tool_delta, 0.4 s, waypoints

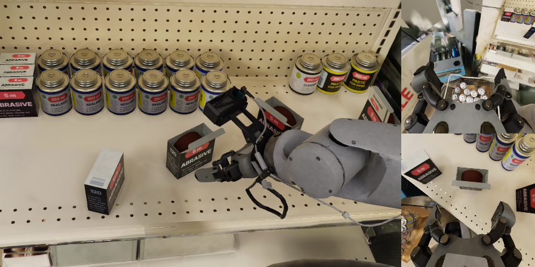R 93 602 526, -52 67 53, 71 0 70, 121. L -359 525 -109, -46 27 85, 88 0 48, 121. Camera 706, 7 72 69, 100 -9 0

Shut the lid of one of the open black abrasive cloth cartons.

R498500504500500500461
